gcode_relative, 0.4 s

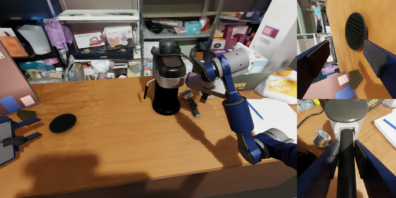R 622 -302 149, 59 -39 -71, -56 -83 0, 24. L 500 436 89, 82 -34 -46, -42 18 -89, 58. Base. Head -2 42. Camera 118 -2 557, 75 -4 -66, -5 -100 0

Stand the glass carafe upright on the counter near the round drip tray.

T1 G91 G1 X-0.5 Y3.3 Z2.9 A0.1 B-0.5 C0.5 S11.0
T2 G91 G1 X-0.1 Y0.1 Z0.5 A0.1 B-0.1 C0.0 S58.2
